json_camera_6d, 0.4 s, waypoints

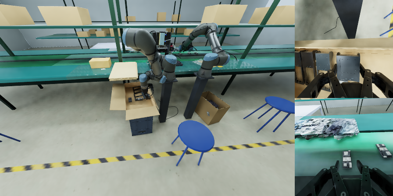R 643 -866 1818, -7 11 99, 99 -7 8, 62. L -13 -15 1180, 12 61 78, 24 75 -62, 72. Camera 1254, 0 -78 -63
{"right": {"position": [0.643, -0.866, 1.818], "rotation": [-0.075, -0.991, 0.109, 0.995, -0.066, 0.078], "gripper": 0.062}, "left": {"position": [-0.013, -0.015, 1.180], "rotation": [0.963, -0.262, 0.060, 0.242, 0.748, -0.617], "gripper": 0.072}}

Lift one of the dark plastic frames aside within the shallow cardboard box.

{"right": {"position": [0.643, -0.866, 1.818], "rotation": [-0.075, -0.991, 0.110, 0.995, -0.067, 0.078], "gripper": 0.062}, "left": {"position": [-0.005, 0.008, 1.152], "rotation": [0.963, -0.261, 0.062, 0.242, 0.747, -0.619], "gripper": 0.033}}
